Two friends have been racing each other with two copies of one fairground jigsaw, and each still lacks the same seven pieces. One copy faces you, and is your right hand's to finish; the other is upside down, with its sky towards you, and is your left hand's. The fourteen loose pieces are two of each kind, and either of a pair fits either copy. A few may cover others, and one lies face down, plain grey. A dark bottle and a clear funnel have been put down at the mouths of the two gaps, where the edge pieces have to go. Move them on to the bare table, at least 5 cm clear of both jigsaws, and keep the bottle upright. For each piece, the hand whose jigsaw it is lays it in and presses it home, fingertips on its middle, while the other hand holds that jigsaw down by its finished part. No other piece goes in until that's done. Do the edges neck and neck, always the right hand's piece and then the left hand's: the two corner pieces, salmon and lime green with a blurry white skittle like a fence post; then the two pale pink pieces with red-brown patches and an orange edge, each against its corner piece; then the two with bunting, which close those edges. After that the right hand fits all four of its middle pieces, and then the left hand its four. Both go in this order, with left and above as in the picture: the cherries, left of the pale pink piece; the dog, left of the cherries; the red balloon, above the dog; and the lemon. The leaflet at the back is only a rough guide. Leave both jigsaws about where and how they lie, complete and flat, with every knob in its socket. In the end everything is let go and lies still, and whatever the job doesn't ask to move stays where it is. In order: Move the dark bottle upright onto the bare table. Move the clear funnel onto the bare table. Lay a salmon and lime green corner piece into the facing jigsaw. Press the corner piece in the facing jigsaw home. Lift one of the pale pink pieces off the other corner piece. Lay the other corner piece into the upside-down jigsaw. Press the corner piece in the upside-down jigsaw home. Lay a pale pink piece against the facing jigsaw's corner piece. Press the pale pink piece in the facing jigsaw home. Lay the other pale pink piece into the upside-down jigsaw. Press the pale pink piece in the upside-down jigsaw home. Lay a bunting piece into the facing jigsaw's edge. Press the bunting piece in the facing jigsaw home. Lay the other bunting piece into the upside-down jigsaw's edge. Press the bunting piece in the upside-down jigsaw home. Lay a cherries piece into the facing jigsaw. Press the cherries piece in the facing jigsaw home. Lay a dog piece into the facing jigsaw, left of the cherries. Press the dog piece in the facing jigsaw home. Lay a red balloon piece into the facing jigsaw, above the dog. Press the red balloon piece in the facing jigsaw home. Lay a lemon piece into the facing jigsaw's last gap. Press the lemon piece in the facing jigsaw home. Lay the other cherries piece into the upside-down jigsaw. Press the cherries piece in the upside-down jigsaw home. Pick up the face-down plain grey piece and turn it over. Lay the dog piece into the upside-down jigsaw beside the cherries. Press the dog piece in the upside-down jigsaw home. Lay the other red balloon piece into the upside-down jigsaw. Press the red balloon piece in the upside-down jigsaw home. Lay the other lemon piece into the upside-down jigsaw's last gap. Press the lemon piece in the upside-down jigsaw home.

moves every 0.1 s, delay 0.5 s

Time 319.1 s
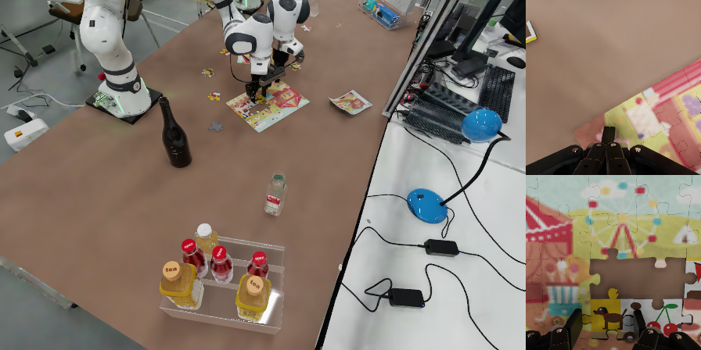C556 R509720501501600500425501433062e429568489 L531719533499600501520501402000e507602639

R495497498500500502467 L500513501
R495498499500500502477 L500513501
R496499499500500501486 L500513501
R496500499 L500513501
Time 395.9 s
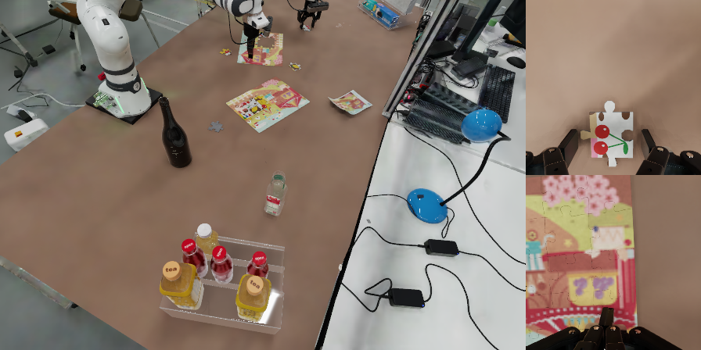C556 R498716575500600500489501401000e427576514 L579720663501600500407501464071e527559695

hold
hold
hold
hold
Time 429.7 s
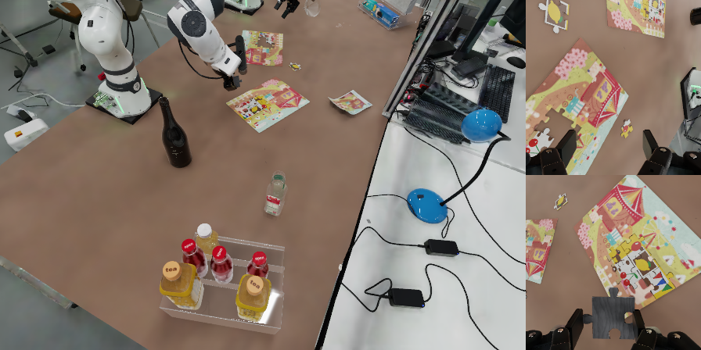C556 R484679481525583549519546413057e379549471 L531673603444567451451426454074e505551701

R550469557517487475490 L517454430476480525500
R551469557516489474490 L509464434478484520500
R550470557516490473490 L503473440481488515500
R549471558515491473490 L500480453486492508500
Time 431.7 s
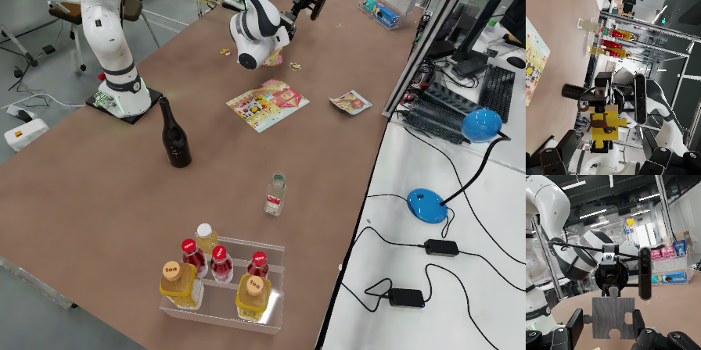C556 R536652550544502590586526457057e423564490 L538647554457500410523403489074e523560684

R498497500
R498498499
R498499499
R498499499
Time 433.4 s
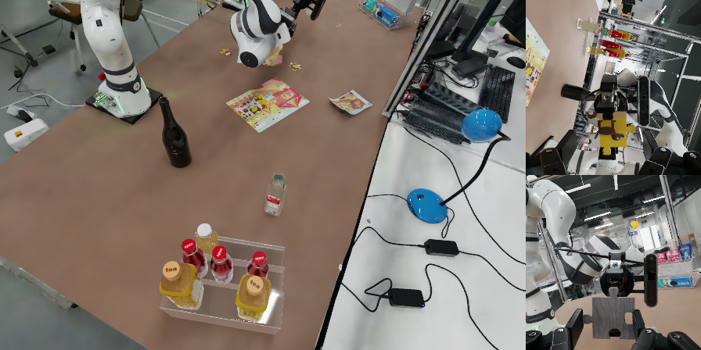C556 R536649551542500591588526459057e423563491 L539647555457500410524403489074e523560685

L499500499
L498500497
L497500495
L495500492
L494500489
L494500487
L495500484501500500500
L497501484
L499502483
L500504484
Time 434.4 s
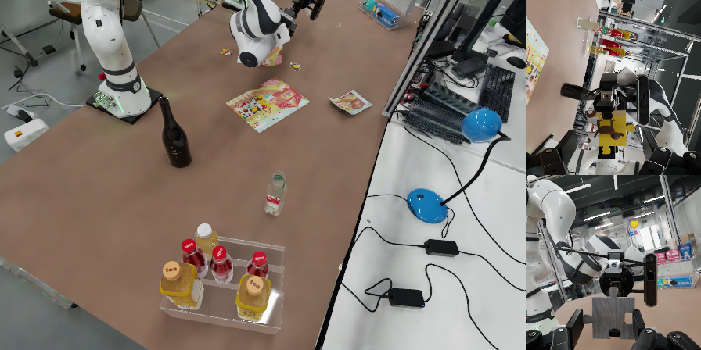C556 R535649551542500591588526459057e423563491 L538647554457499410524403489074e523560685

L501505484502498500500
L502506485503498500500
L503507486503498500500
L503507487503498500500
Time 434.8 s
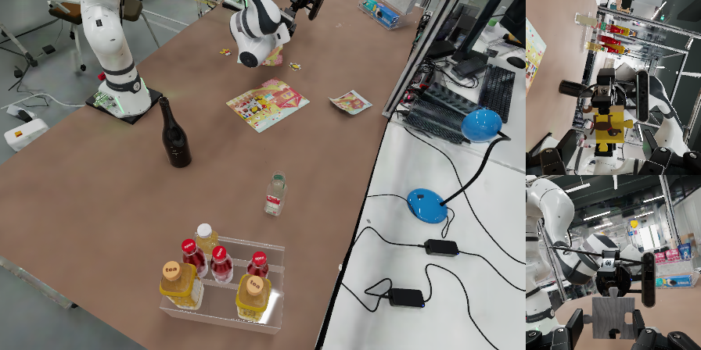C556 R535649551542500591588526459057e423563491 L535645553456498410524403490074e523560684

L503506487502498500500
L503506487
L502506489
L502505492
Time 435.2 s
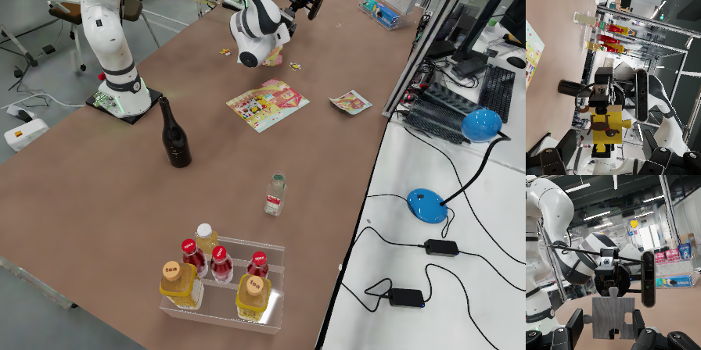C556 R535649551542500591588526459057e423563491 L535645552456498410524403490074e522560684

L503504495
L503502498
L502500500
hold
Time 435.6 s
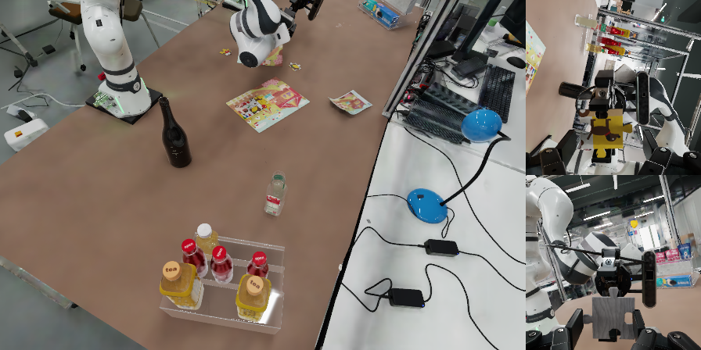C556 R535649551542500591588526459057e423563491 L535645551457500410523403489074e522560684

L500499502
L499499502
L499499502
L499499502
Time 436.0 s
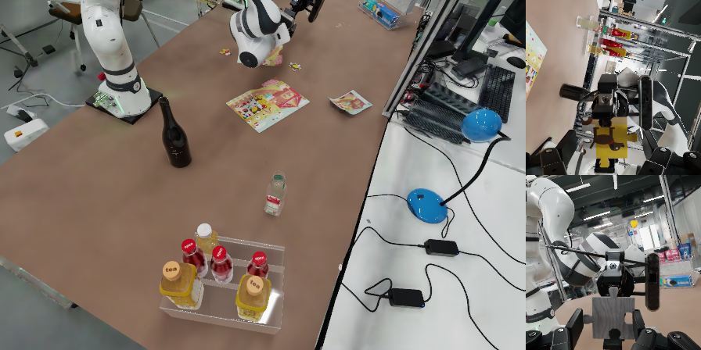C556 R535649551542500591587526459057e423563491 L535647549457500410524403489074e523561682

L499499502
L499498502
L499498502
L498498502
L499498502
L499498502
L499498502
L499499502
L499499502
L498500502
L498501502
L498501502
hold
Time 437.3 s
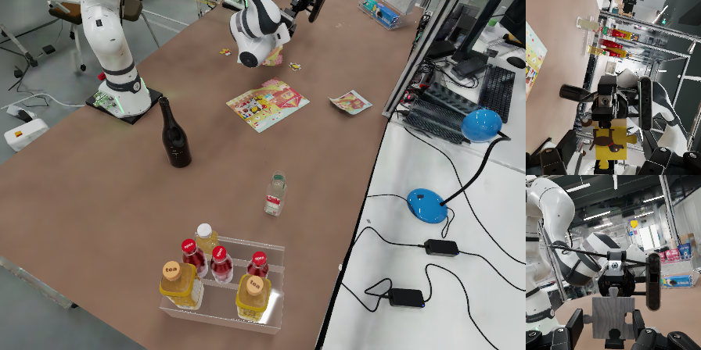C556 R535649551542500591588526459057e423563491 L536647549457500410524404489074e523561682

hold
L500499500500501500493
L500500500500502499493
L500500500500502499490
L500500499500501499495
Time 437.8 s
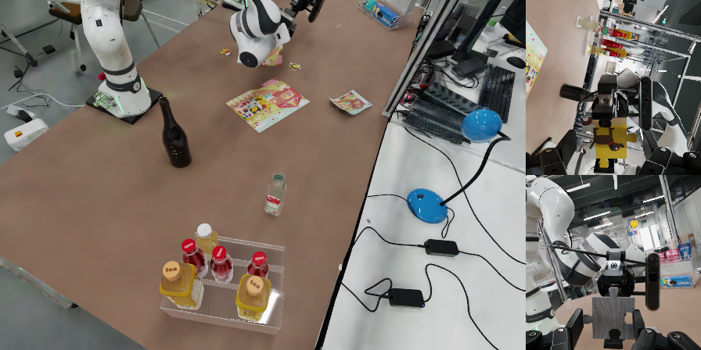C556 R535649551542500591588526459057e423563491 L535647549457500410524404489074e523561682

L501500498500501500490
L500500498500501500494
L501500498500501500488
L500500498500500500492
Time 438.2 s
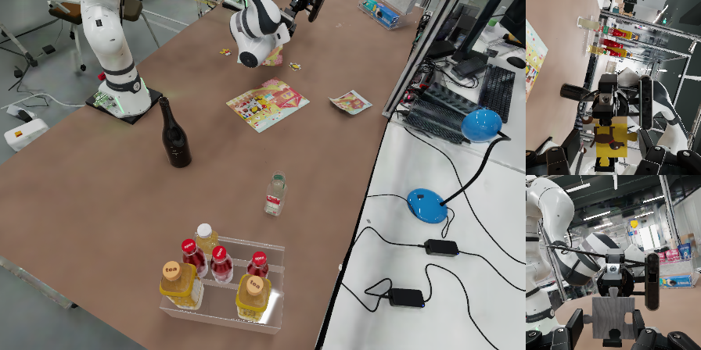C556 R535649551542500591588526459057e423563491 L535647549457500410523403488067e523561682

L500501498500500500493
L500501498500500500493
L500501498
L500501498
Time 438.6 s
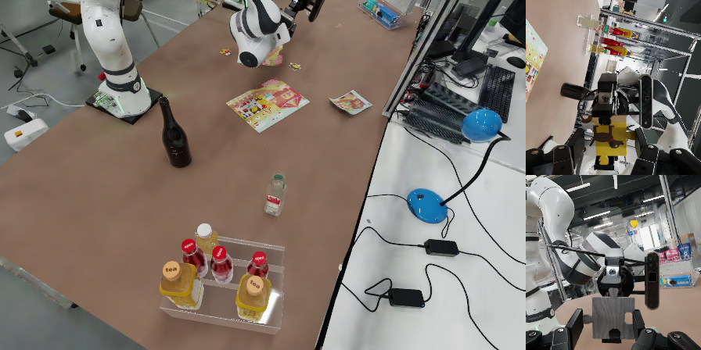C556 R535649551542500591588526459057e423563491 L535647550456500410523403488058e523561682

L500501498
L500501498
L500501498
L500501498
L500501498
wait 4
R500500502
R500500502
R500500502
R500500502
R500500502
R500500502
R500500502
R500499502501499500516 L500501499500500500460
R500499502501499500516
R500499502501499500516
R500500500500500500511
R499501490 L503500502
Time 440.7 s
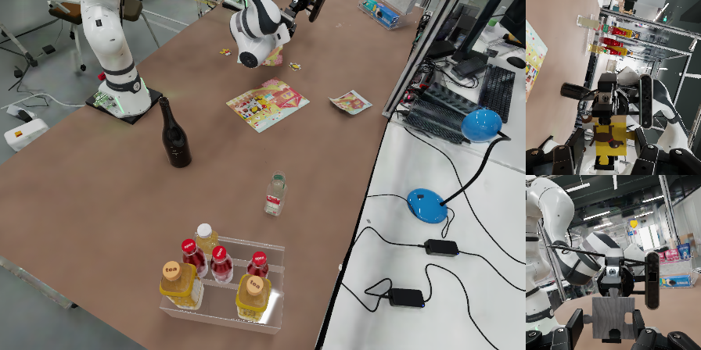C556 R536649551542500591587526459057e423563490 L535647549456500410523403488058e523561682

R497502483 L504499503
R487507477499499505500 L506499508
R477513472497497510500 L509499513
R467522482493494525460 L510504527505501500490
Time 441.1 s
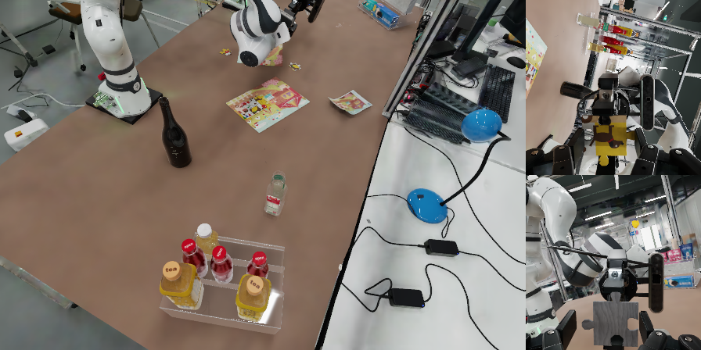C556 R535648553541500591588526460072e423563491 L534647548456500410523403488058e523562682

R462527493488491538460 L508509541509503500490
R462529507483492546460 L501519555523509501490
R465529516480494549460 L494526564534513501490
R470530523476498548460 L488531566542514499490
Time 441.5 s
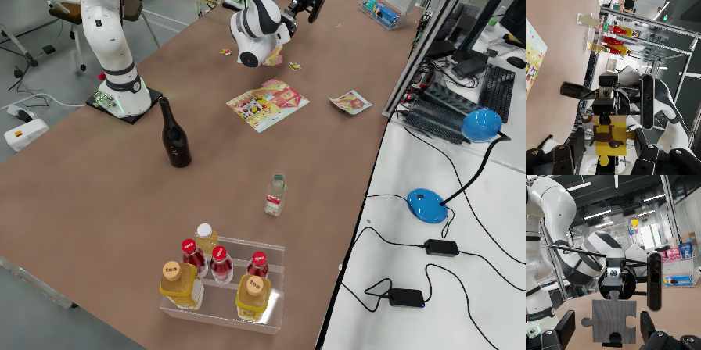C556 R535650550541502591588527460073e422563490 L535647548456500410524404488058e524562682

R473533526474501547460 L484533565545513498490
R476535526470506542467 L480537564546510494490
R478537524468509538477 L478541563545508491490
R480537523466514531486 L476542560542504486490
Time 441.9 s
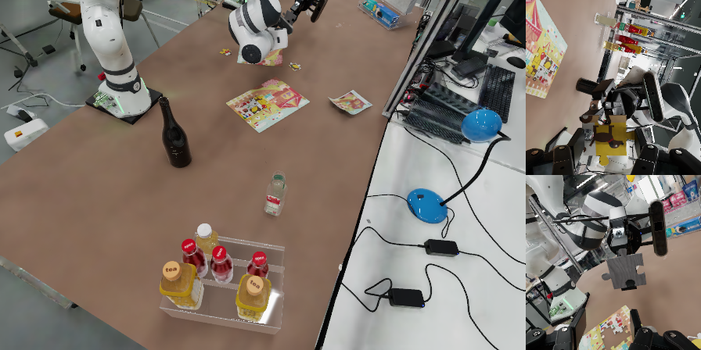C556 R524660549526526593577553464047e420561489 L538653557450512414522406474058e523561684

R483537521464516526500 L476541559539502483490
R486536518464518519500 L477538556533500479490
R488535516465519514500 L479536554529499476490
R491535514466520508500 L481535552526498474490
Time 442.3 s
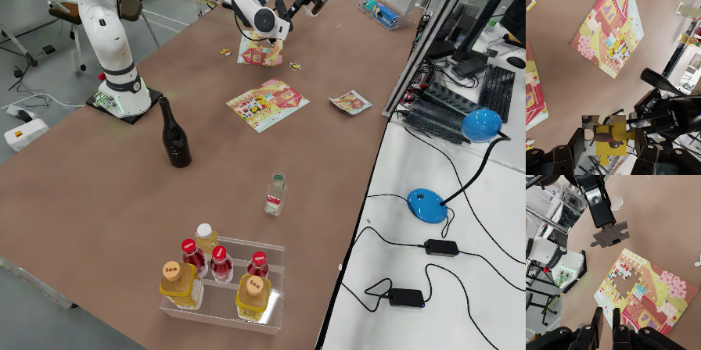C556 R514670558504557582548571448009e416560494 L535665574440549437512428432058e518557689

R493535511467520505500 L482535551524497473490
R495536509467520502500 L484537549522497472490
R496537508468520500500 L486539547521496471490
R498544508472518498500 L488547544517497474490
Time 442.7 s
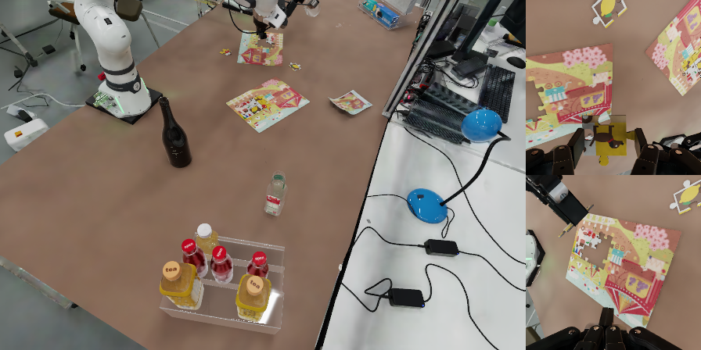C556 R506680566494583556522556420000e414561501 L530678587450579465499459409058e511554690

R498551509476515496500 L489554541514497478490
R502556505483511496500 L492558533509497487490
R507557501490507497500 L494561525505498494490
R511545496494505497500 L498551519503498499490
